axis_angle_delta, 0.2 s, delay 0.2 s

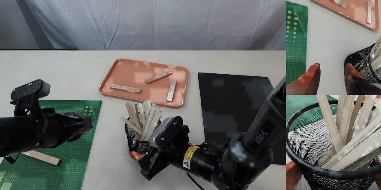R 253 -17 36, 57 69 -45, 77 -64 -1, 87. L 240 132 127, 61 -39 -69, -10 -90 42, 28. Camera -12 -14 483, 70 1 -72, 0 -100 -1

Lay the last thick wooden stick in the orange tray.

right position: 0.0 0.0 0.0; rotation: 0.79 0.59 0.18 0.1; gripper: 7.8
left position: -0.8 8.3 -2.9; rotation: -0.02 0.61 0.79 46.5; gripper: 2.8
